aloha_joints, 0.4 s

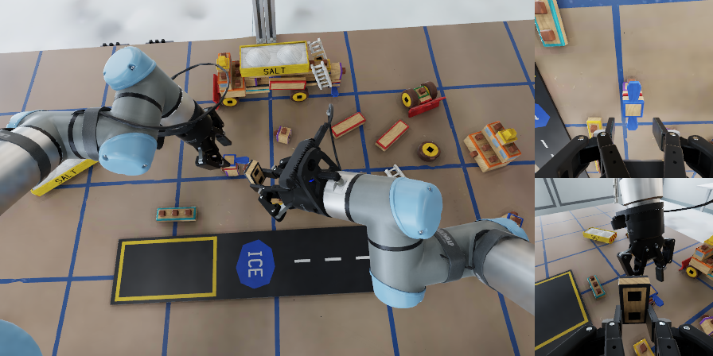R joints 100 -80 135 -189 -51 -34, 458 11 191, 41 71 -57, 87 -50 0, 31. L joints -95 -112 -102 -55 70 -93, 571 100 99, -2 -35 -94, 100 -5 0, 53. Camera 197 -27 807, 40 4 -92, -3 -100 -6
[-1.653, -1.961, -1.776, -0.958, 1.224, -1.620, 0.60, 1.738, -1.391, 2.356, -3.298, -0.882, -0.599, 0.35]

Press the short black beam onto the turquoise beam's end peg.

[-1.639, -1.973, -1.752, -1.073, 1.177, -1.508, 0.60, 1.739, -1.396, 2.359, -3.302, -0.881, -0.597, 0.00]
